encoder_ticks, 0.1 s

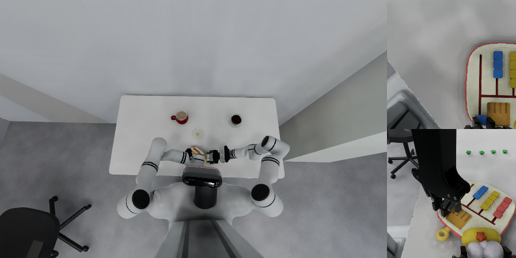R joints 56 89 -32 67 58 39 -172, 235 -86 26, 3 70 -71, 100 -4 0, 52. L joints -72 -120 159 82 124 72 27, 175 -7 39, 0 -3 -100, 74 -67 2, 13. Camera 46 22 1264, 30 -1 -95, -3 -100 0
2690,3059,1682,2807,2707,2495,88,52,1227,682,3858,2979,3463,2869,2357,13

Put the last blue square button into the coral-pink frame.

2690,3059,1682,2807,2707,2495,88,46,1229,679,3861,2975,3465,2865,2357,0
